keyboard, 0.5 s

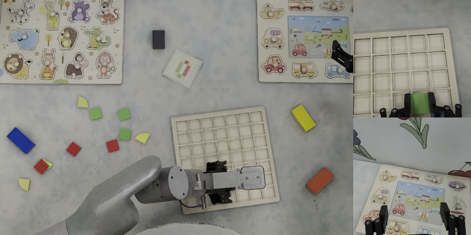R 352 817 304, -20 55 81, 97 1 24, 71. L 115 988 42, 57 82 6, 12 0 -99, 23. Camera 1019, 0 98 19, 100 0 0

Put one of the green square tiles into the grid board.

L> d2 f6 s4 q1 x3
